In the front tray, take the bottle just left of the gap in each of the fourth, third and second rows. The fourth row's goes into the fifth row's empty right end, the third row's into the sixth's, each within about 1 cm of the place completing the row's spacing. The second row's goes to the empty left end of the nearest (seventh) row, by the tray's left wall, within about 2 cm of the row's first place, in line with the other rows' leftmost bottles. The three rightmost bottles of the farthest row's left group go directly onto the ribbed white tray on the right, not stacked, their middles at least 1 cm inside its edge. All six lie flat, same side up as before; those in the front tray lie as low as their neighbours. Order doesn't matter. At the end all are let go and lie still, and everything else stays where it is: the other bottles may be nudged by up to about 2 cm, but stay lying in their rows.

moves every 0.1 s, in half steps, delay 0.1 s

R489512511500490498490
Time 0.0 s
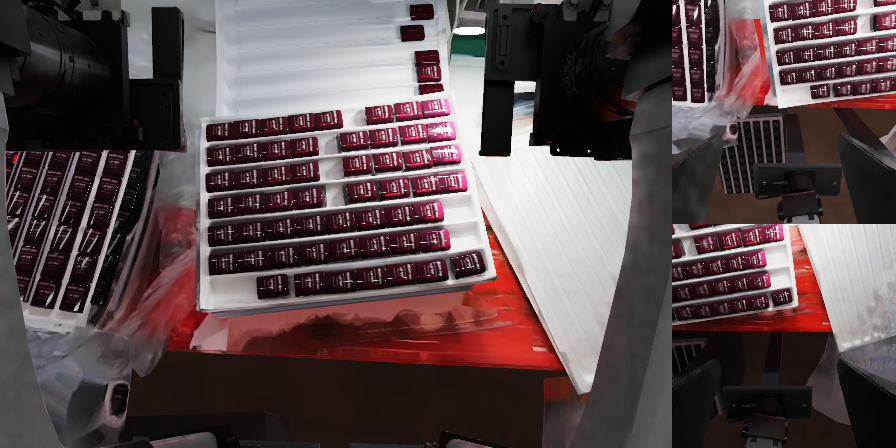C567 R538601310500589546600502496087 L452601314500588547600501498087

R479524523500480498490
R453552551500456494483
R434572570501436492489
R413596586497418490483
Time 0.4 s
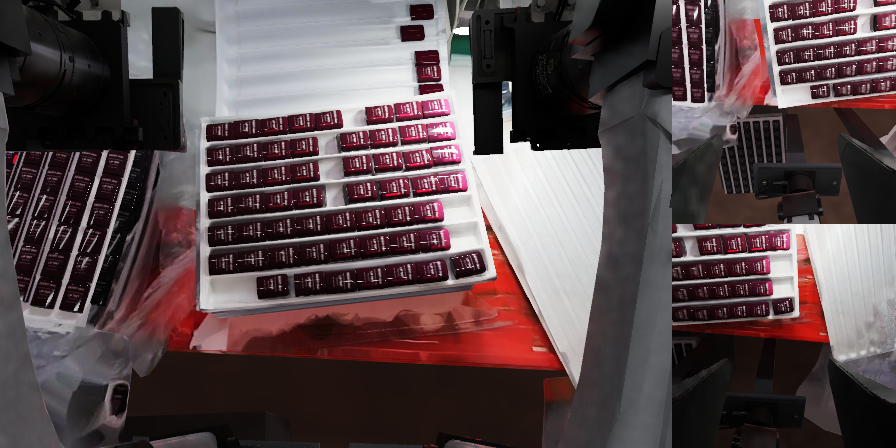C567 R534606316497588547600499509069 L452601314500588547600501498087

R406606590497408488489
R402608595497400488483
R402608593499398488489
R402606595501396490494
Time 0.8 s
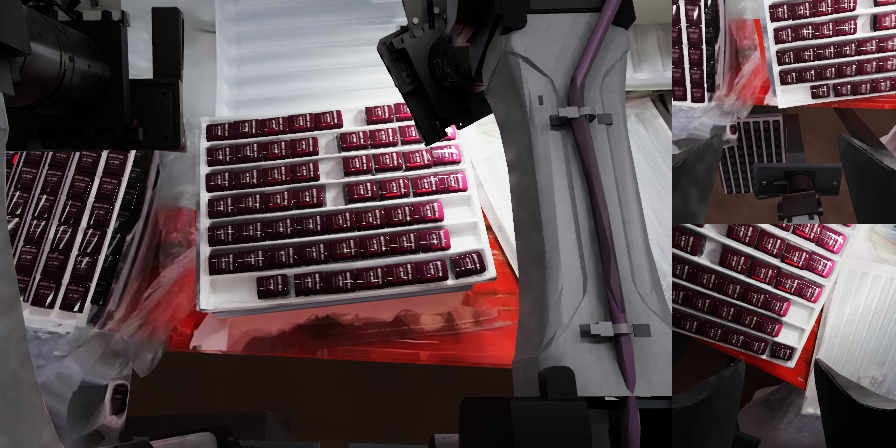C567 R520624331482590539585494553048 L452601314500588547600501498087

R400606595501396490500
R398600603505394490500
R397586613512392493500
R399578611514396495488
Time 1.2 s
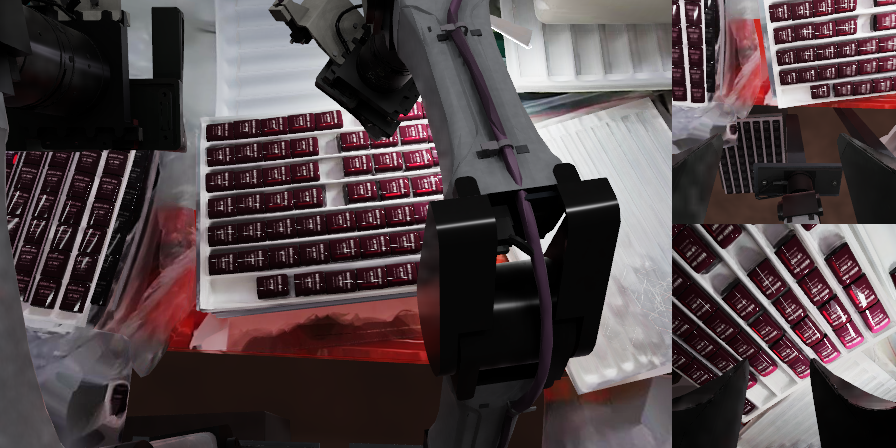C567 R505645346472594521546494588045 L452601314500588547600501498087

R403578605512398497488
R423572581508418499493
R442568562506438502500
R464552536504462502500
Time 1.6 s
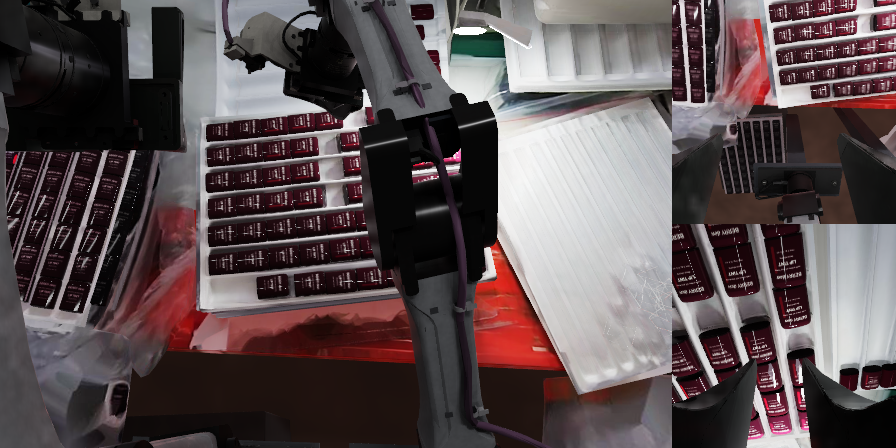C567 R493661361468595506501494600033 L452601314500588547600501498087

R476542526502478504500
R481520513500488506500
R483506509502492506500
R482496507502496506500
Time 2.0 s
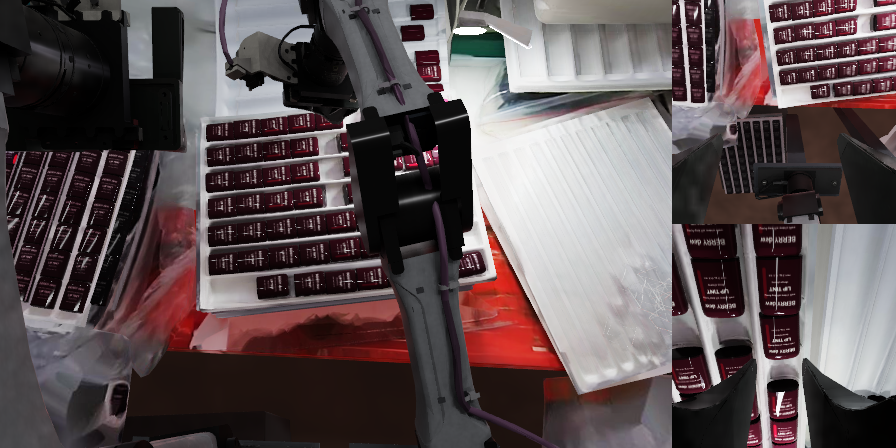C567 R491669364469595502490495599033 L452601314500588547600501498087

R484494505502496506500
R484494505502498506500
R484496505502498506500
R486496503
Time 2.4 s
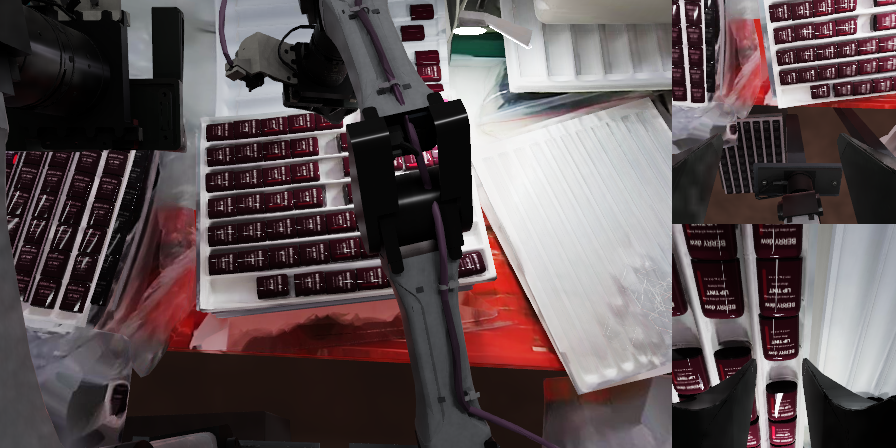C567 R490669364468595502489495599033 L452601314500588547600501498087

R490496503
R494500502
R498504500
R500506498
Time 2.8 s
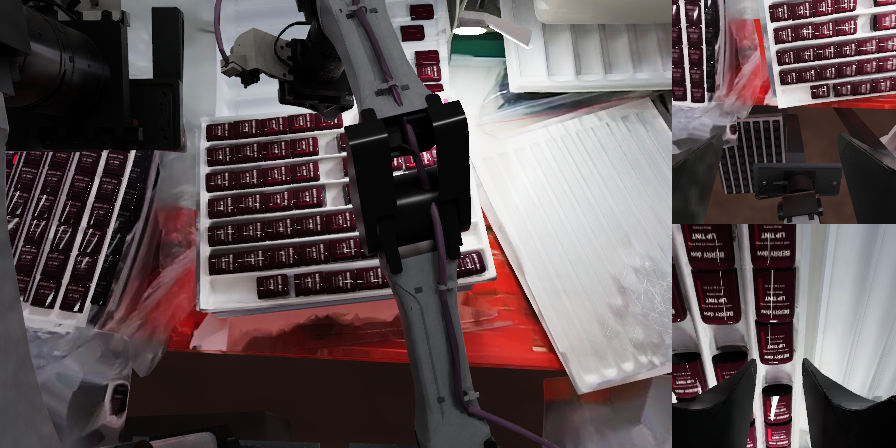C567 R489667365466594502489493599033 L452601314500588547600501498087

R502504498
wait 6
R502508496496500498500
R501512492
R502516498496500498500
R502516498
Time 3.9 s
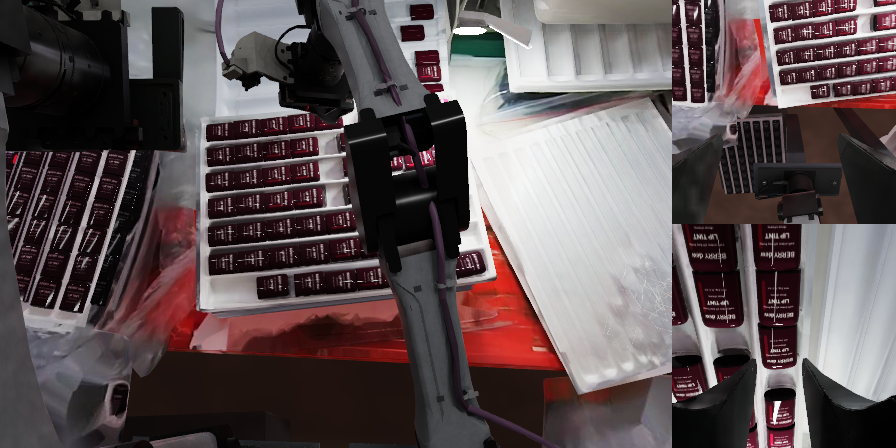C567 R489669364467594501489495599033 L452601314500588547600501498087

R500518500
R500518502498500500500
R502516500
R500520500
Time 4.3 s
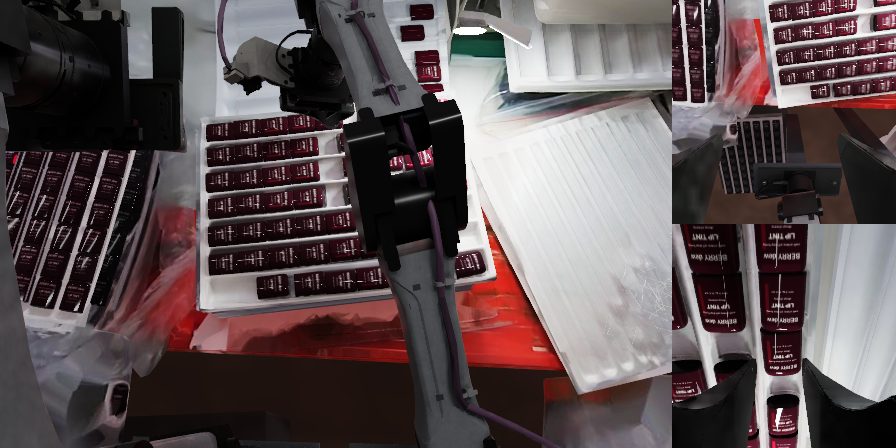C567 R489671364467594499489497599033 L452601314500588547600501498087

R500516500498500500500
R500516500
R500514500
R500508500
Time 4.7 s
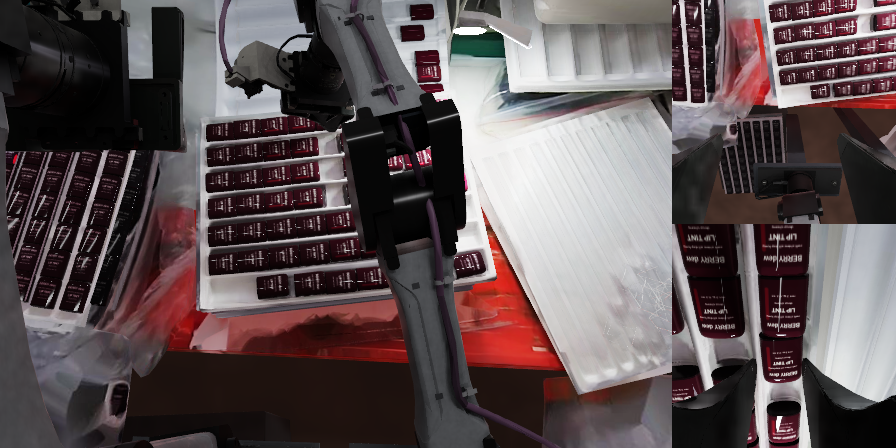C567 R489673364467594498489498599033 L452601314500588547600501498087

R500508500
R500508500
R500508500
R500508500
R500506500
R500506500
R500506500
R500506500
R500506500
R500506500
R500506500
R500504500498500500488
R500502500498500500488
R500502502500500498493
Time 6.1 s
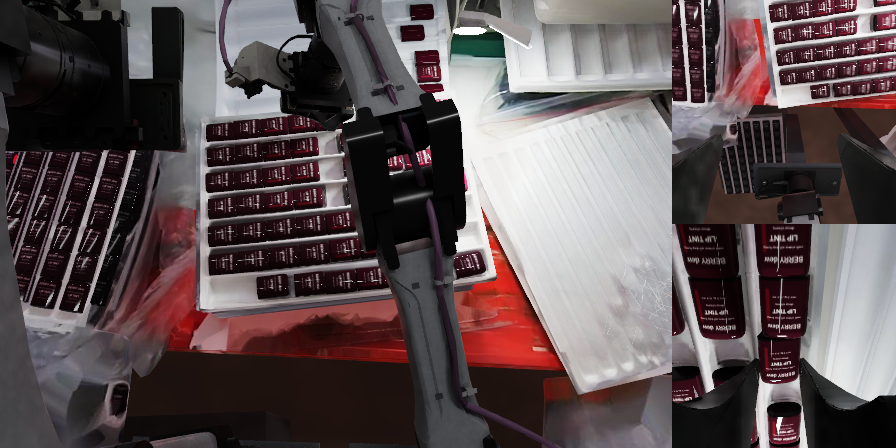C567 R489673363467594498489498599029 L452601314500588547600501498087

R502502502500500498494
R502502502500500498494
R502502502500500498504
R500484504504500500500
R500464506508500501500
R499436510514500503500
R499410514518500503500
R504390506524502504500
R512372501528504506500
R538378461524510504500 L507514510498490496490
R560396432518516503500 L511526517496480494490
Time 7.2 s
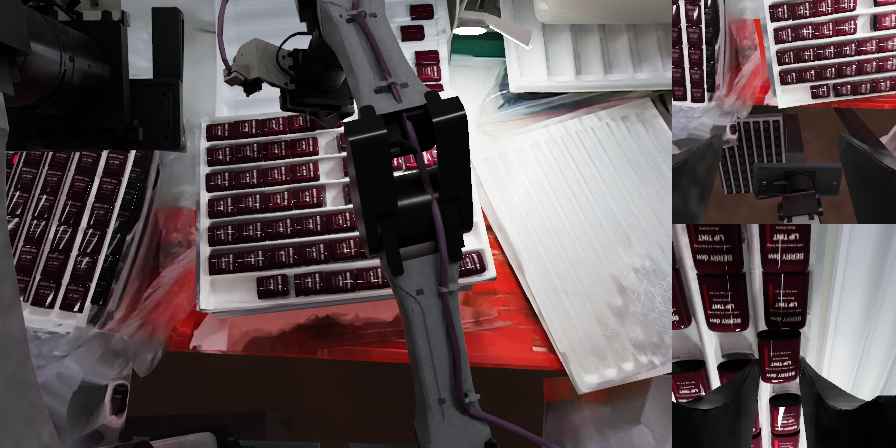C567 R489669362466594502489493599028 L452601314500588547600500498085

R592422398510522501500 L526558536491456487483
R615440386506530502500 L535582552487436481489
R635450387504534502500 L544604561480414475483
R642454399506534502500 L544614567478402473489
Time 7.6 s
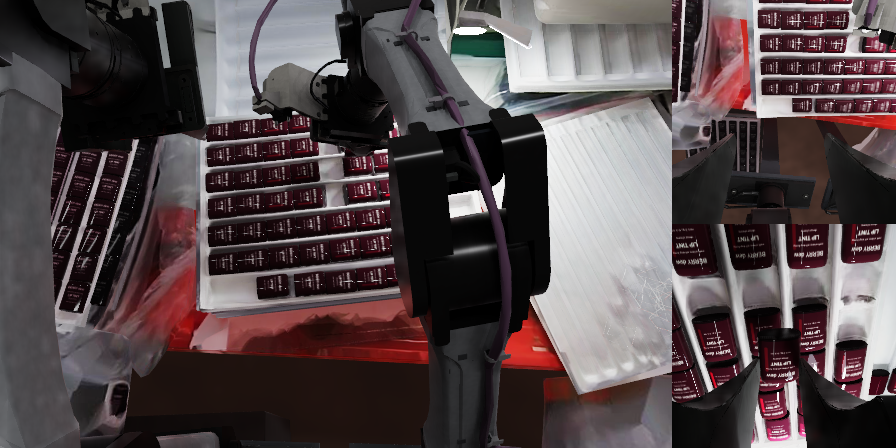C567 R503664345466594506498493600028 L457610321498590543598494517064

R649460418508532501500 L547614571480394471483
R654466432508528499500 L549614571482390471489
R657472448508524499500 L551612571482388473494
R660476457508520499500 L551612573482388473500
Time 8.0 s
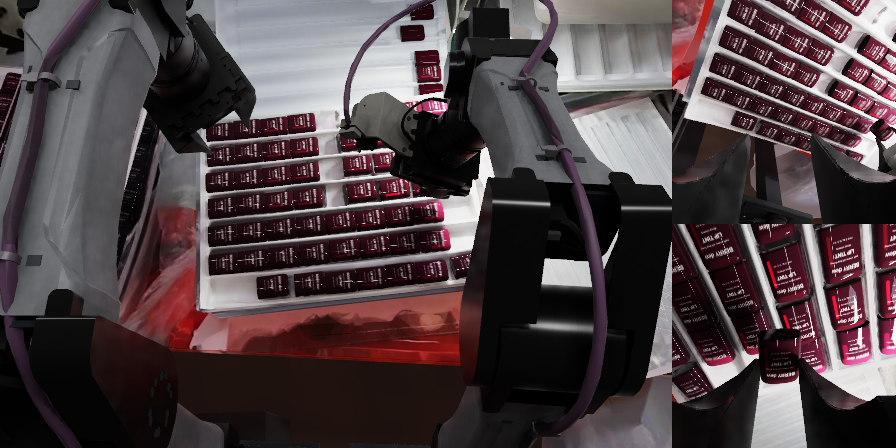C567 R529664331467594510519496598028 L465630333494596529578486562045

R660486461508518499500 L551614577482388473500
R658498462508518497500 L553610581484388473500
R656512462506518498500 L553600581486392475488
R656524464502516498500 L553588581490396475488
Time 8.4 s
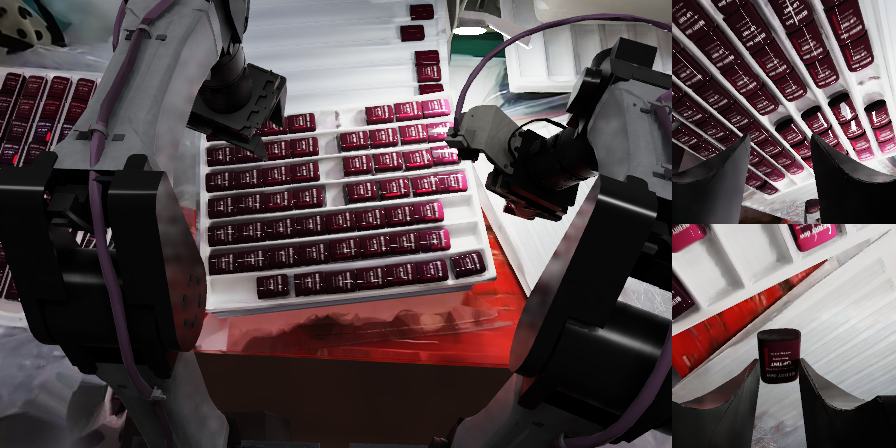C567 R556666324469594516535496594028 L472652343495599511533491594043

R656522472504516496500 L542570565493420480493
R659516476504516494500 L531560548493442486500
R625522482504512494500 L522546535495466492500
R595532488503508492500 L516540525496482496500
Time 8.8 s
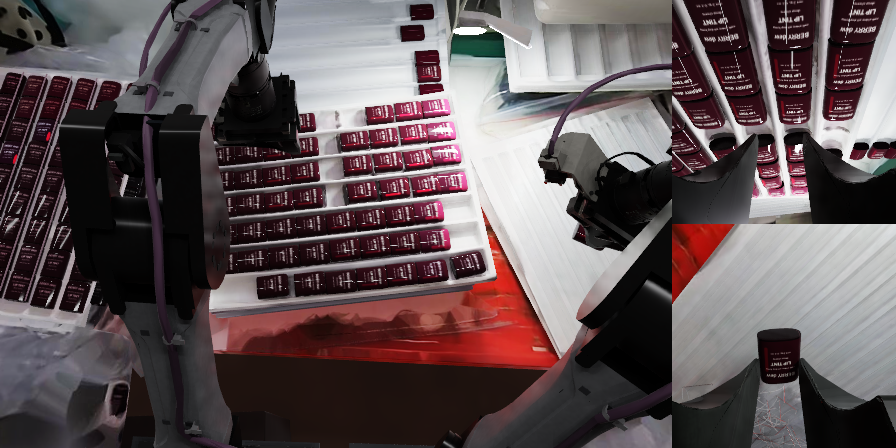C567 R581675317469593517547499588028 L477666351500600502495498600034

R556532494503502492500 L513522519500492498500
R534526502505500492500 L511508517
R524514502503500492500 L509496515
R518510495502500494500 L509494513
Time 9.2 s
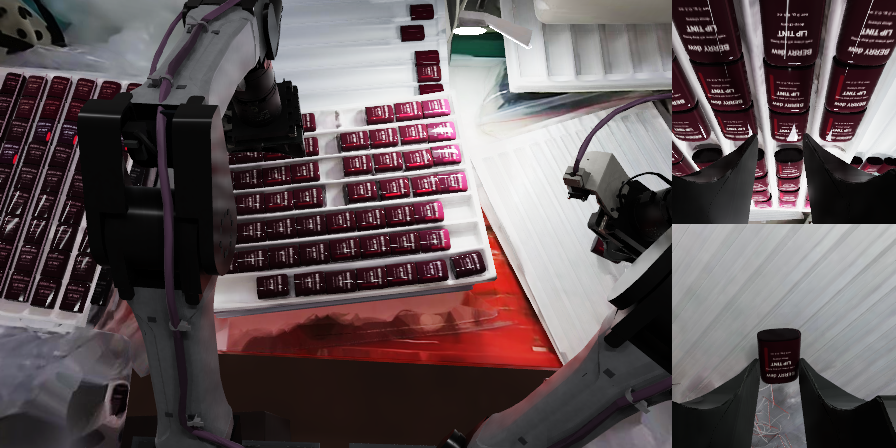C567 R588684317469593519548498588028 L478671352500600499490501599034

R511504489 L509494513
R509496487 L509494513
R509492487 L507496512
R509492487 L504500506
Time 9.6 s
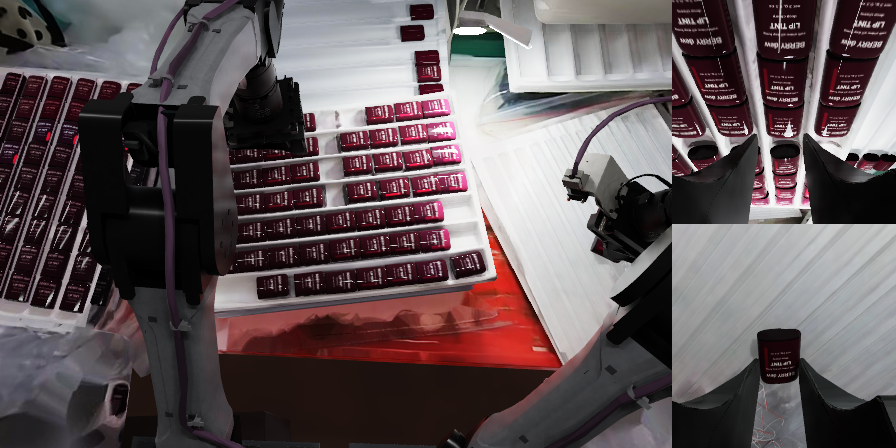C567 R589686317470593519548498588028 L479670353501600501490499599034

R509494487
R509492487
R507494488
R507494489
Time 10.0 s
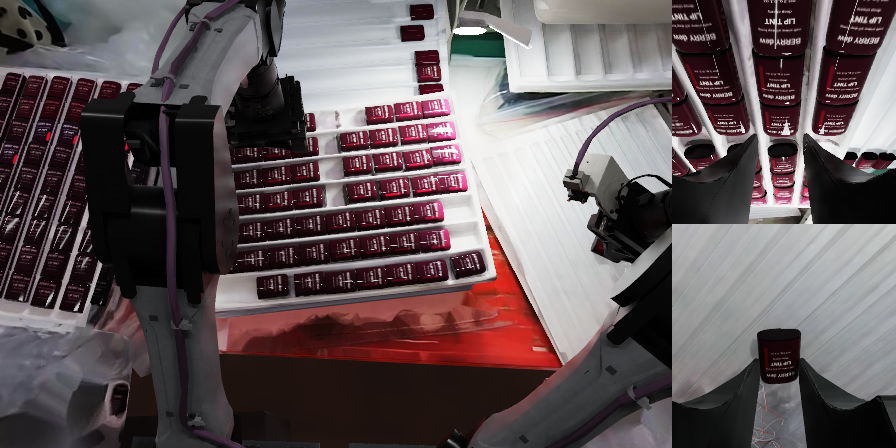C567 R589686317470593519548497588028 L479670354501600501490499599034

R507494489
R507494489
R507494489
R507494489
R507494489
R507494489498502496516 L504504498
R507494489498502496516 L510508495498502500500
R508476497502502494511 L508514493
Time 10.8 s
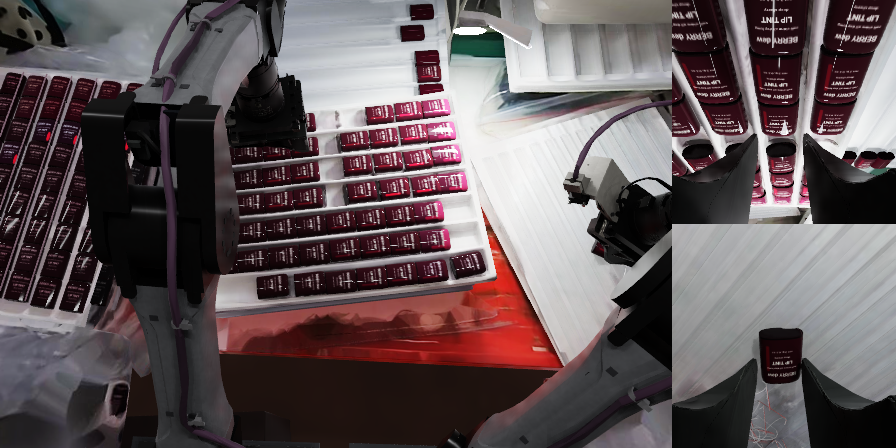C567 R589686315470594518548498588038 L480670354501600502490498599034

R509454515509500491500 L504520494494500500500
R510430523515500487500 L500522494494500500500
R514408527519498483500 L498520494494500500500
R514408529519498485500 L498516496
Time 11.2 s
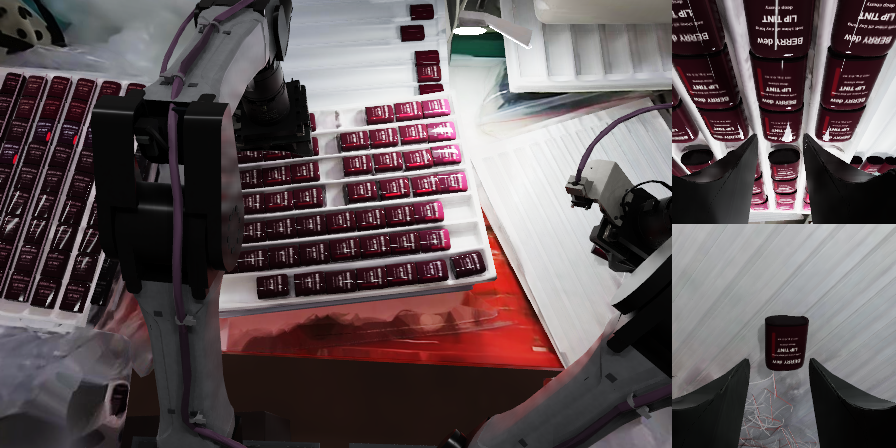C567 R590683315474594519549496587044 L481673354501600500491500600034

R512418525517498487500 L498512498
R508444524513498491500 L498510498
R503458520510498493500 L498510496496500500500
R501466518508500495500 L498510494
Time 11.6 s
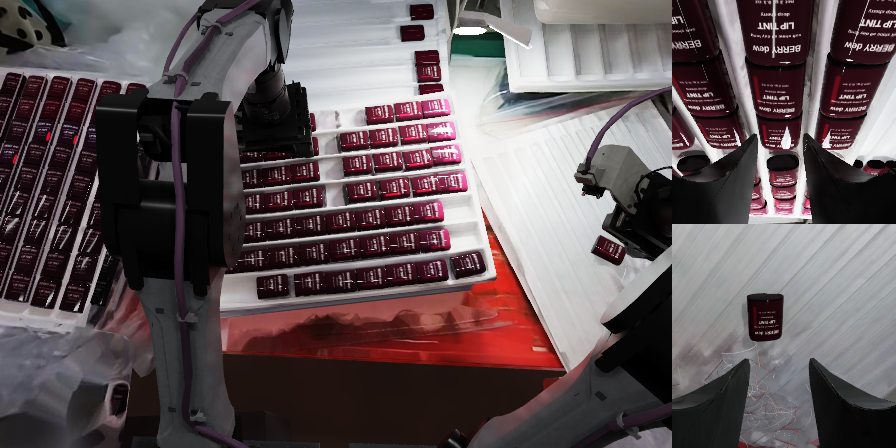C567 R592675316479595525548488587044 L481674354501600500491500600034

R501468518508500495500 L498508494
R501468518508498495500 L497508492
R501468516508498497500 L497508492
R501472516508498497500 L497508492
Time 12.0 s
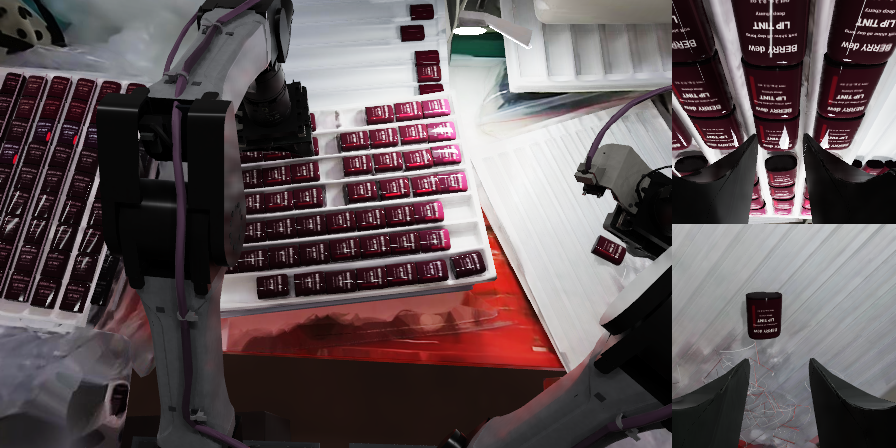C567 R593674317480595525548487587044 L481675355501600500491500600034

R501478516506500498500 L498508494
R501486514 L498508494
R501492510 L498508494
R499496508 L498508494
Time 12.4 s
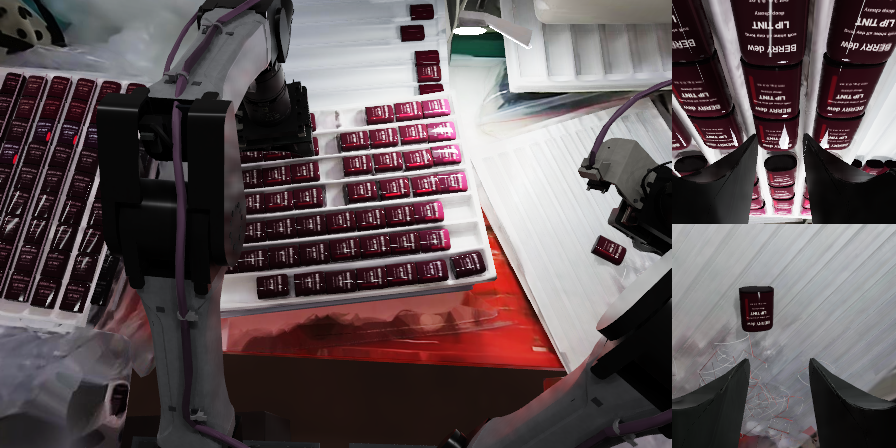C567 R594672317482595527548485586044 L481675355501600500491500600033

R496498506 L498508494
R494500504 L498508494
R496502502 L498508494
L498508494
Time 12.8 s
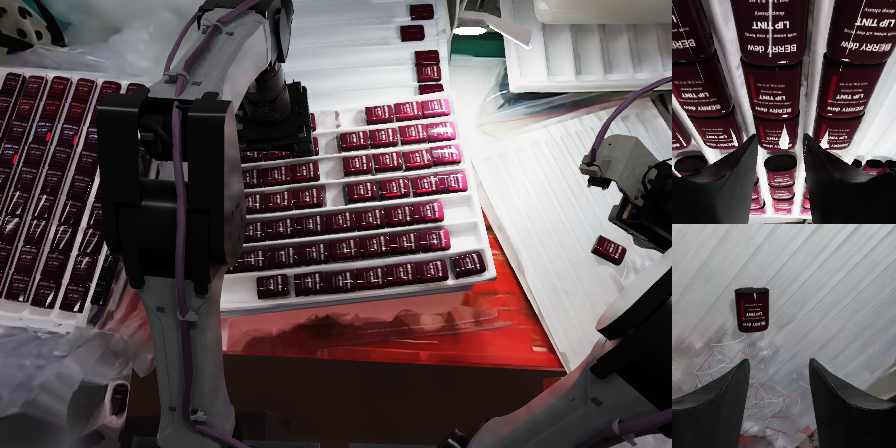C567 R593671318482594528548484586044 L481675355501600500491500600033

L498506494
L498506494
L500504496498500500489
L500502500498498500489
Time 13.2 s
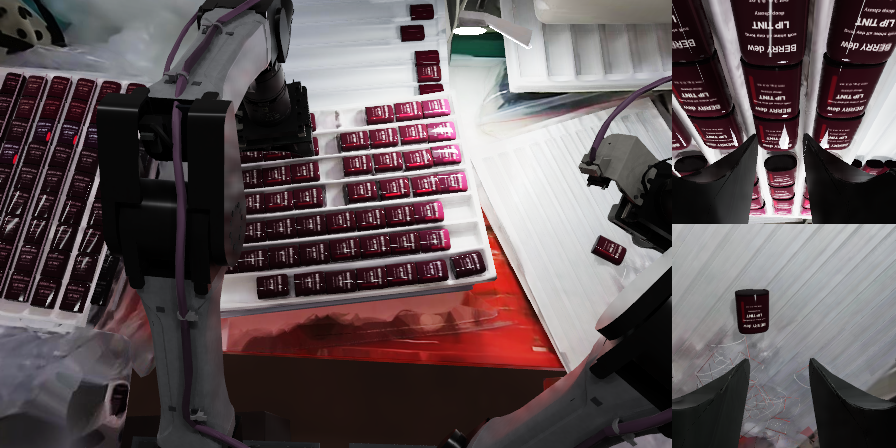C567 R593671318481594528548484586044 L481675355501600500491500600031

L500502500498500500494
L500502500498500500494
L500502498498500500494
L500502498498500500504
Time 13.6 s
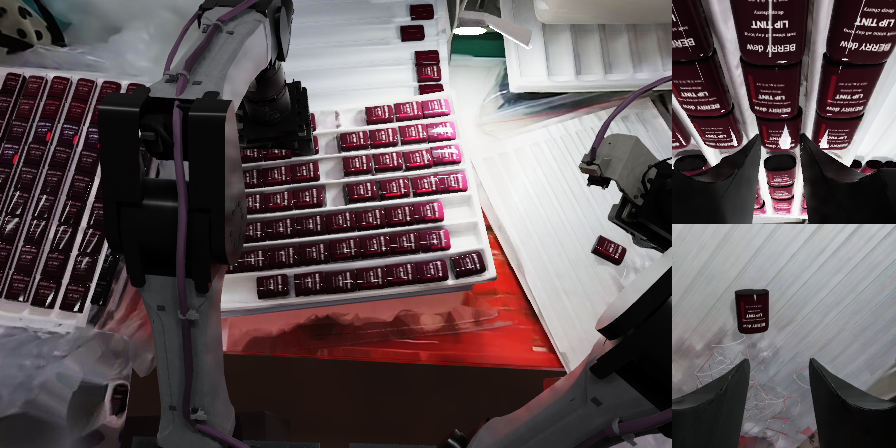C567 R593671318481594528548484586044 L481674355501600499490501600029

hold
R482498501500496502500 L500484502504500500500
R466494504500494502500 L500466506508500499500
R427486511500488504500 L501440510516500499500
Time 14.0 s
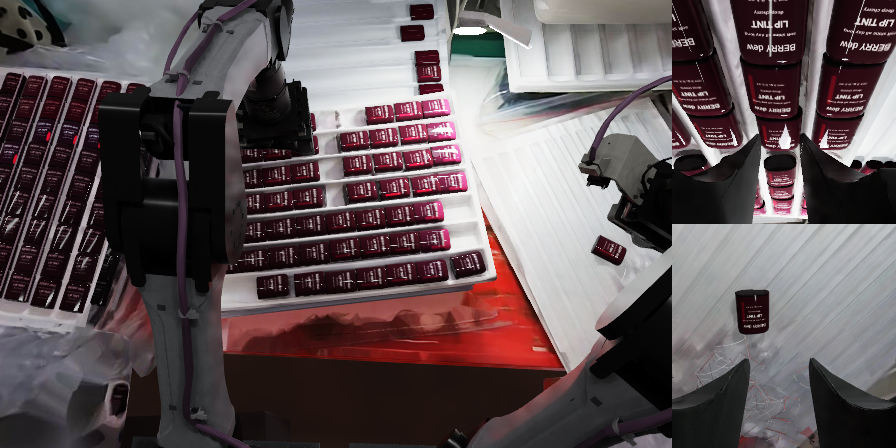C567 R593671319481594528548484586044 L481674355501600499490501600029

R391478513498484506500 L503414514522500499500
R361472515499480510500 L499394508528500498500
R347472514499480510500 L496374504532500498500
R340474510497482512500 L482384471528500498500
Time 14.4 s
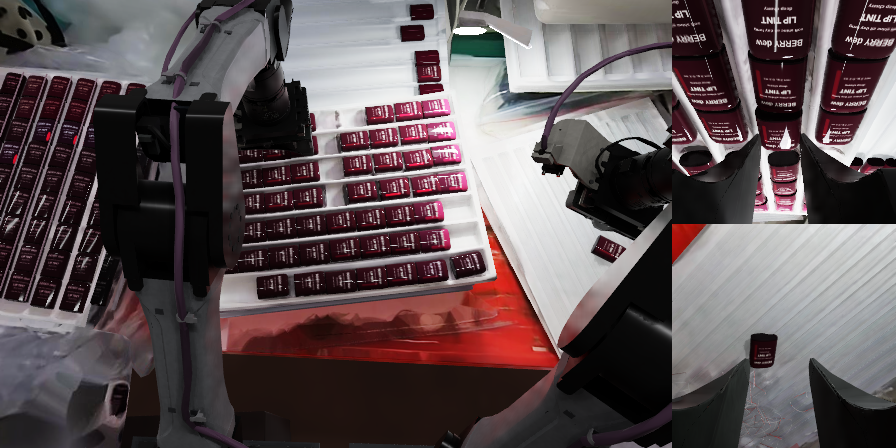C567 R576666324477594526538484591044 L481672353501600500490500600029

R338476509495482512500 L468406438520498499500
R340482510495484512500 L451434397512500499500
R342486510495484512500 L438446378510500499500
R344494512493484512500 L435448366508502499500
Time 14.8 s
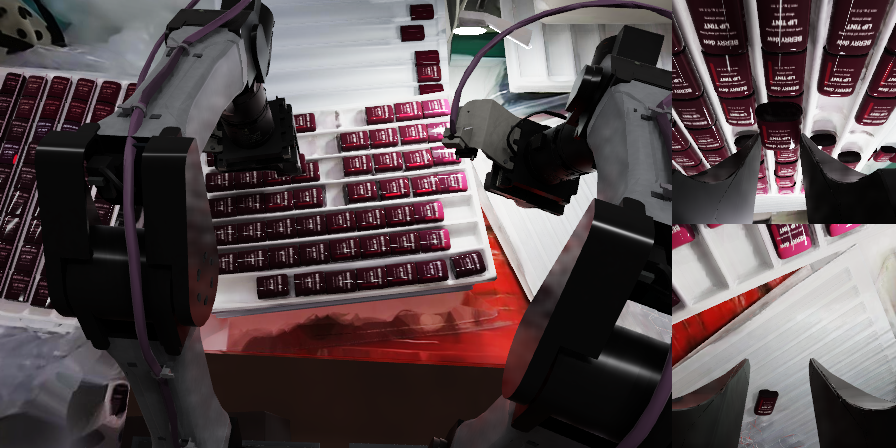C567 R549660329469592523524484596044 L476665339501600500489500599029

R345498516491484513500 L437450368510504499500
R349500528493484512500 L441456370510506499500
R355496544495484512500 L441464370508506499500
R360506559493486512500 L453480395510508501500
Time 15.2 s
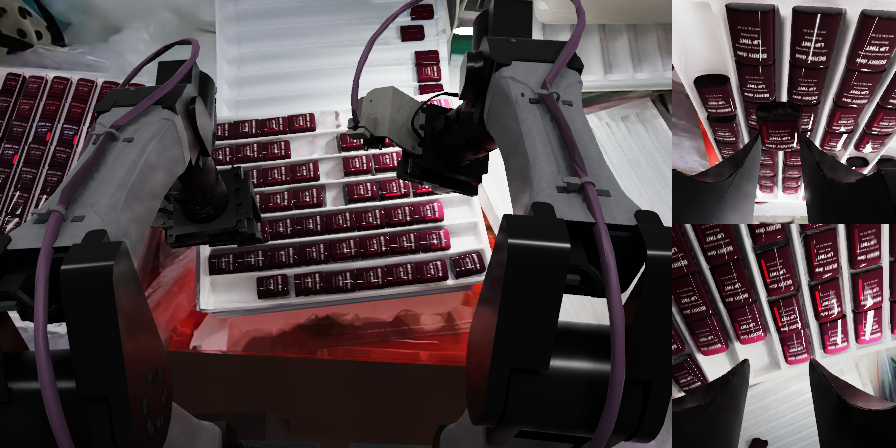C567 R522656334462591517511486598044 L465663313501600495486505599029

R364518565489484511500 L465494418510508501500
R370526573489484511500 L479510455510510501500
R375526582491482511500 L487520483512508503500
R383528588493482509489 L492506503516506503500
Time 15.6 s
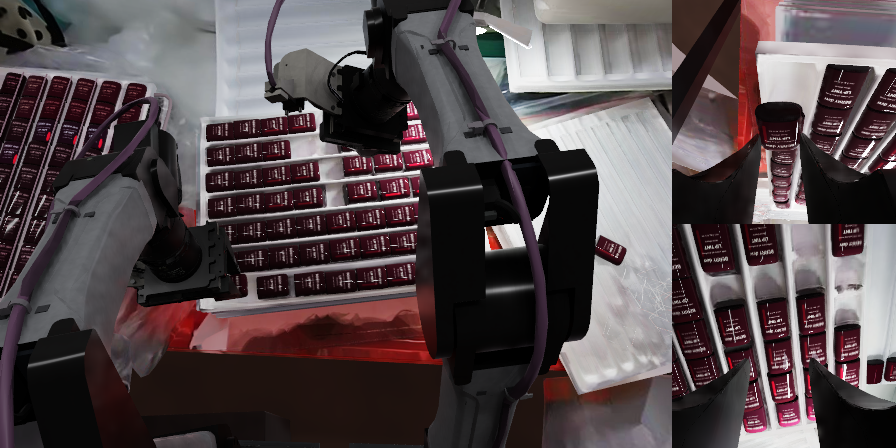C567 R499655346455589511499488599044 L460666299503600492487508599029

R390530589493482509489 L494492504514504503500
R416548570490486507494 L493484511514504503500
R439564552490490505500 L493480514516504503500
R470574526488494501500 L493480512514502503500
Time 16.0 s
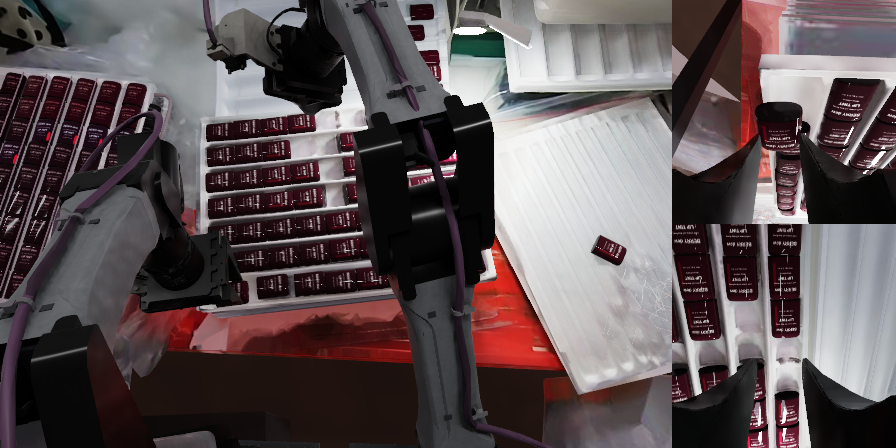C567 R481657361451587505490489599033 L459669297503600492489508599029

R485576513488498499500 L493480512514502503500
R494558502490498499500 L495482512512502503500
R496542498492498501500 L497488508510502503500
R496532496494498500500 L498494504
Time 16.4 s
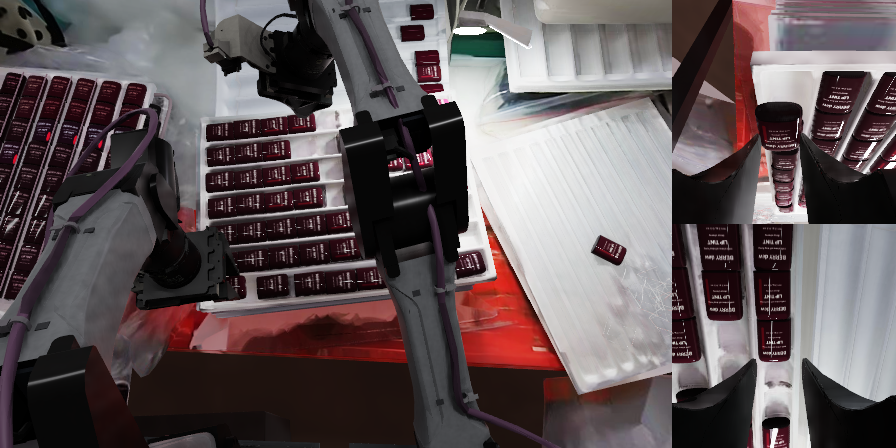C567 R479664364451587501489492599033 L459667299502600497490503599029

R498530496494498500500
R498530494492498499500
R498530496492498499500
R498528498
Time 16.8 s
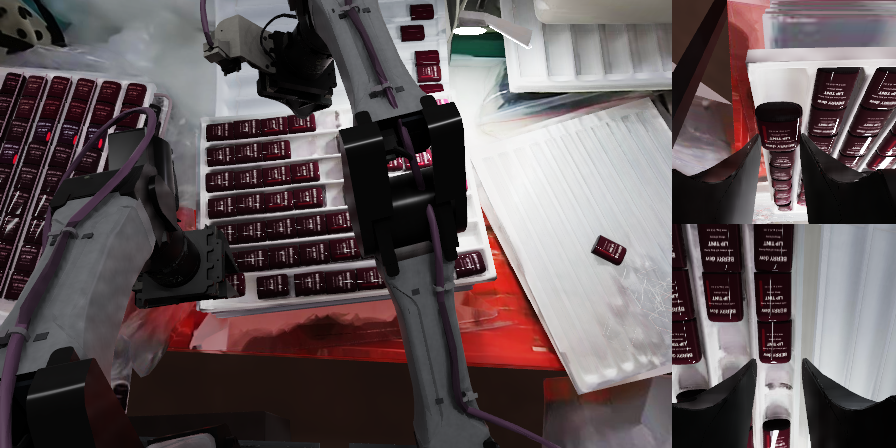C567 R479664364451587500489493599033 L459666299501600499490501599029

R500520498
R500508498
hold
hold
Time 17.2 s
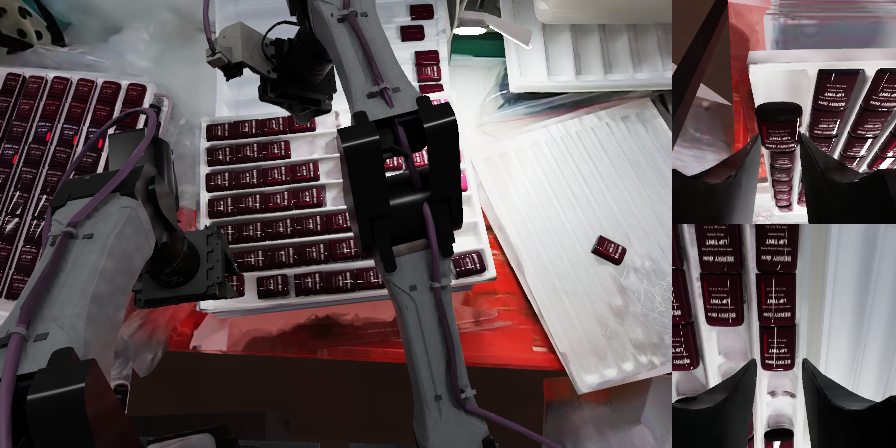C567 R479667363451587498489496599033 L459666299501600499490501599029

R500504498 L498504498
R500510496498500500500 L494510494
R499516492 L496516494
R501522492494500498500 L496520496
R501528492494500498500 L498522498
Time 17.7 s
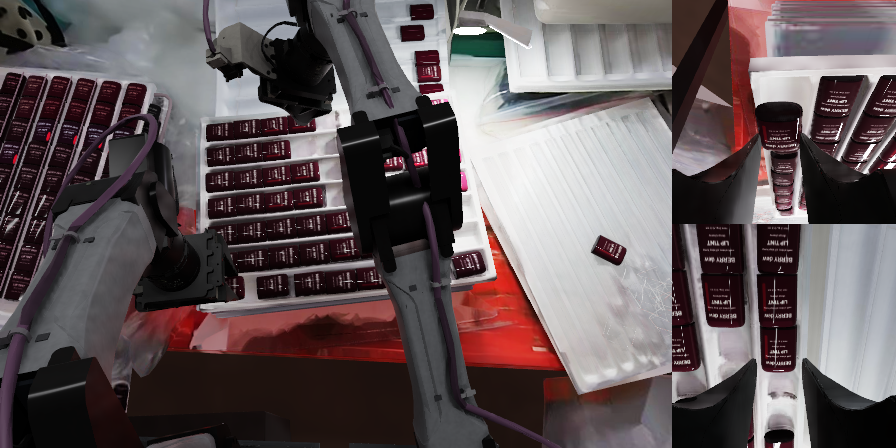C567 R479668363451587498488496599033 L458668299501600499490501599029

R502530494494500498500 L498524498
R502528494494500498500 L498526496
R502528496 L500528494494498498500
R502524496 L499526492494498498500
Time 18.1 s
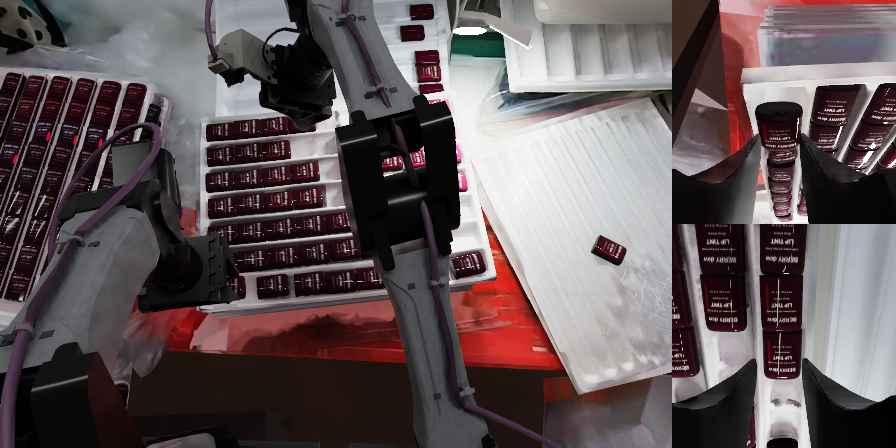C567 R479671363451587496488498599033 L458671299500600502490498600029

R502518498 L499524492494498498500
R502516496 L500518494494498498500
R502516494 L500516494494498498500
R504516494 L498512496494498498514
